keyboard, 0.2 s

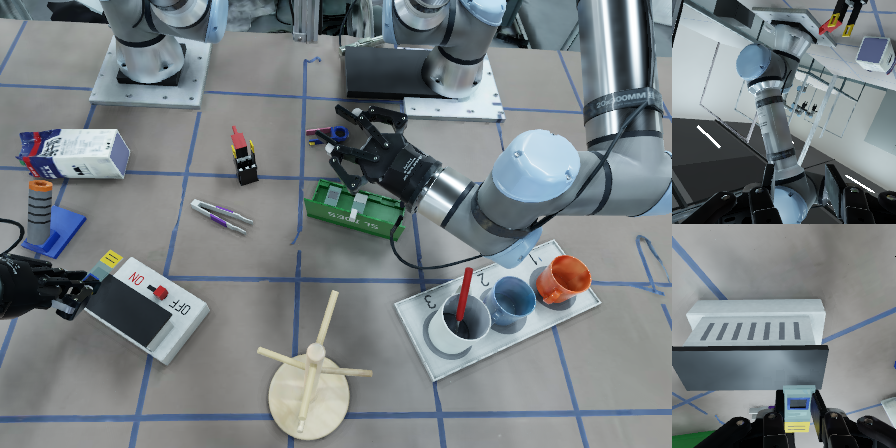R -323 627 252, 26 87 43, -87 1 50, 25. L 33 484 457, -80 -2 60, -57 36 -74, 44. Camera 772, 7 86 51, 100 -8 0

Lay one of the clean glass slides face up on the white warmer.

R> f4 x25 L> x1
